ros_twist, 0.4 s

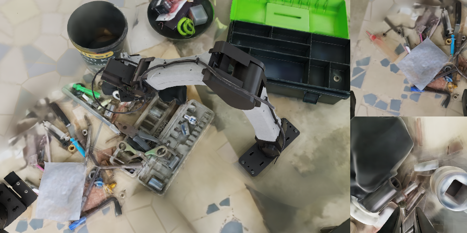R 403 -85 31, 37 -4 -93, -46 -87 -15, 14. L 276 320 320, 46 0 -89, 3 -100 2, 98. Camera -3 106 1023, 24 -22 -94, -67 -74 0

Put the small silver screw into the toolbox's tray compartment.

right_twist: {linear: {x: 0.007, y: 0.004, z: -0.008}, angular: {x: 0.23, y: 0.12, z: 0.37}}
right_gripper: {position: 0.014}
left_twist: {linear: {x: 0.000, y: 0.000, z: 0.000}, angular: {x: 0.00, y: 0.00, z: 0.00}}
left_gripper: {position: 0.098}
